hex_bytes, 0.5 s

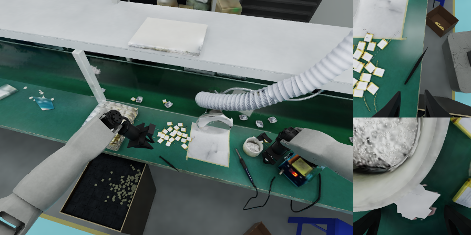R 490 845 370, 0 100 -1, 81 1 59, 74. L -105 686 357, 63 77 -9, -15 0 -99, 28. Base. Camera 860, 1 80 59, 100 -1 0

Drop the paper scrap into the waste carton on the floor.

85482882880681F8272A4800800800800800800AFC800800800
